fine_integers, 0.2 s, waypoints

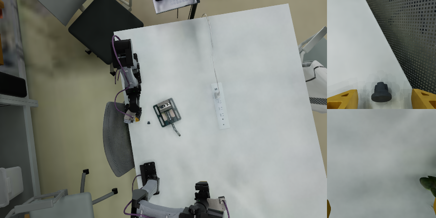R 275 -397 299, 43 1 -90, -1 -100 -2, 93. L -60 33 21, -31 -68 -66, -92 39 2, 45. Camera 127 -18 1262, 1 7 -100, 99 -17 0
27527,-39651,29931,-30507,269,-6870,9300,-6008,3349,2120,13090,-19674,5693,4493

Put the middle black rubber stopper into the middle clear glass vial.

27527,-39629,29945,-30493,264,-6876,9300,-5859,3136,1647,13391,-19675,5816,4530
